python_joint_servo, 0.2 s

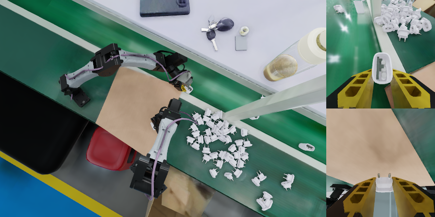R joints 28 102 63 -59 -19 41, 212 -136 55, -27 23 -93, -27 -95 -15, 31. L joints -30 149 113 -12 44 34, 473 -91 27, 7 -84 -54, -99 -12 6, 28. Camera 198 -199 967, 11 11 -99, 75 -67 0
right.servo_j([0.482, 1.778, 1.095, -1.032, -0.334, 0.713])
right.gripper.move(0.031)
left.servo_j([-0.521, 2.601, 1.977, -0.211, 0.768, 0.594])
left.gripper.move(0.028)

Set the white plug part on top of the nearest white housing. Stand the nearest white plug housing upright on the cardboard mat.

right.servo_j([0.493, 1.554, 0.935, -0.779, -0.295, 0.506])
right.gripper.move(0.025)
left.servo_j([-0.505, 2.334, 1.624, -0.201, 0.914, 0.775])
left.gripper.move(0.022)
